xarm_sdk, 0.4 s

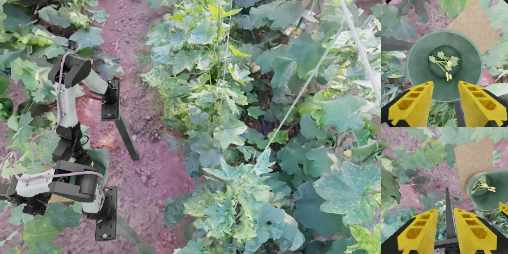R -224 -226 796, -7 1 -100, 26 97 -1, 29. L -135 -23 695, -12 -16 -98, -76 65 -1, 45. Camera 324 -575 2046, 2 45 -89, 100 -8 -2
right.set_servo_cartesian([-223.5, -225.8, 796.2, -179.6, -4.3, 164.8])
right.set_gripper_position(262)
left.set_servo_cartesian([-135.0, -22.7, 695.3, -179.3, -11.7, -131.0])
left.set_gripper_position(405)

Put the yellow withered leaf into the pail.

right.set_servo_cartesian([-223.6, -226.0, 796.4, -179.5, -4.3, 164.7])
right.set_gripper_position(269)
left.set_servo_cartesian([-129.5, -12.7, 695.3, -180.0, -8.8, -130.9])
left.set_gripper_position(408)
